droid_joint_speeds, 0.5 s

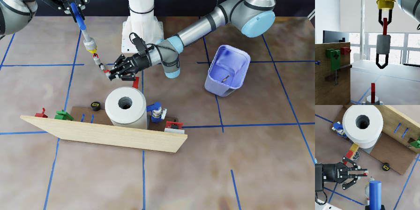R joints 54 -28 122 -153 124 -337, 426 -159 493, 1 1 -100, 39 -92 -1, 17. L joints -20 -137 -63 -194 -82 -16, 428 -127 216, 38 -91 -14, -92 -39 1, 19. Camera 849 21 817, -42 6 -91, 5 100 4

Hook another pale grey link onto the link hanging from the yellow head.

[0.00, 0.00, 0.00, 0.00, 0.00, 0.00, 1.00, 0.01, 0.02, -0.07, 0.04, -0.04, 0.01, 1.00]
